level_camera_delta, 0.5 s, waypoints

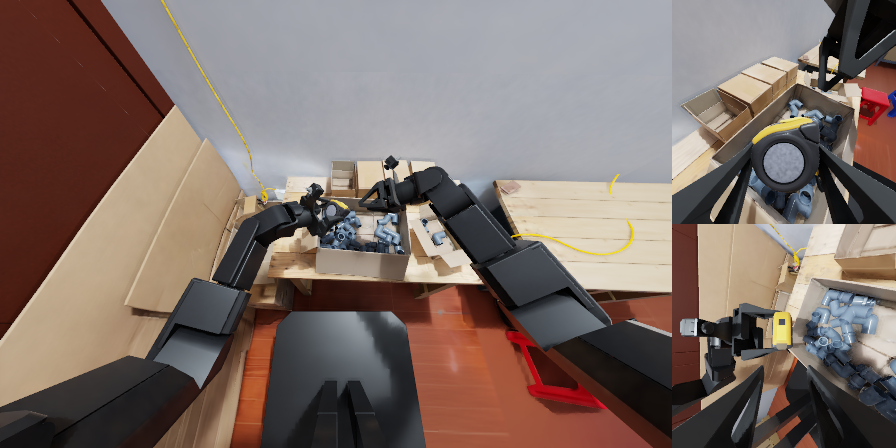R 85 425 303, -81 58 6, 57 76 30, 48. L -9 472 314, 80 41 45, 50 -3 -86, 67. Base. Camera 670, 0 87 50, 100 0 0

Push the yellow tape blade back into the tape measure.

R500493501502500501502 L496502501500499501478
